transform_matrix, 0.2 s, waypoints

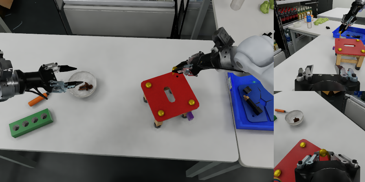R 622 -96 200, 24 61 -76, 88 -47 -11, 22. L 544 246 240, 46 -73 -50, -85 -53 -1, 59. Camera 167 14 896, 45 3 -89, 7 -100 0
right matrix: 0.422 0.875 0.235 0.622 0.638 -0.472 0.608 -0.096 0.644 -0.107 -0.758 0.200; gripper: 0.022
left matrix: 0.260 -0.848 0.462 0.544 -0.427 -0.530 -0.733 0.246 0.866 -0.007 -0.500 0.240; gripper: 0.059

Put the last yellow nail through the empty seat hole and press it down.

right matrix: 0.376 0.894 0.242 0.628 0.701 -0.446 0.556 -0.108 0.605 -0.040 -0.795 0.197; gripper: 0.000
left matrix: 0.260 -0.848 0.462 0.544 -0.427 -0.530 -0.732 0.246 0.866 -0.007 -0.500 0.240; gripper: 0.060
